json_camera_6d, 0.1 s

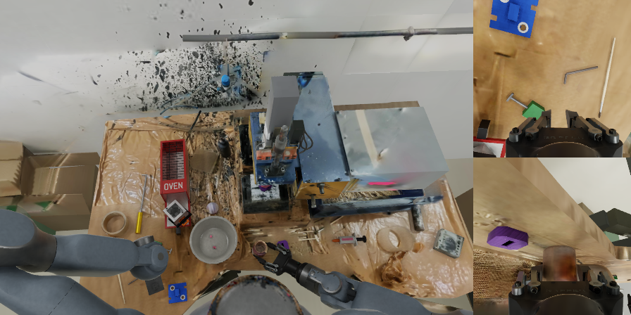R 82 331 1136, -73 -23 65, -57 72 -39, 52. L -311 339 1079, -29 25 92, -90 25 -35, 23. Camera 1187, 1 -47 -88
{"right": {"position": [0.082, 0.331, 1.136], "rotation": [0.379, 0.653, 0.656, -0.573, 0.722, -0.388], "gripper": 0.052}, "left": {"position": [-0.311, 0.339, 1.079], "rotation": [0.321, 0.934, -0.154, -0.901, 0.252, -0.354], "gripper": 0.023}}

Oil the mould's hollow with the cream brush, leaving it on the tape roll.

{"right": {"position": [0.082, 0.331, 1.136], "rotation": [0.379, 0.654, 0.655, -0.574, 0.721, -0.388], "gripper": 0.010}, "left": {"position": [-0.338, 0.362, 1.078], "rotation": [0.337, 0.924, -0.181, -0.911, 0.271, -0.309], "gripper": 0.022}}
